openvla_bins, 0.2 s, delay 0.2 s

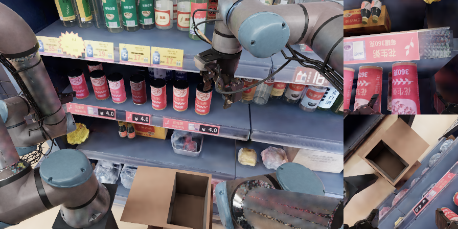R 135 -48 688, -1 70 72, -53 -61 59, 88. L -457 -101 988, 33 -34 88, -93 -24 26, 88. Camera 373, 0 -74 -67

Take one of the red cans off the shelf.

120 132 132 127 140 139 255 128 128 128 128 128 128 255
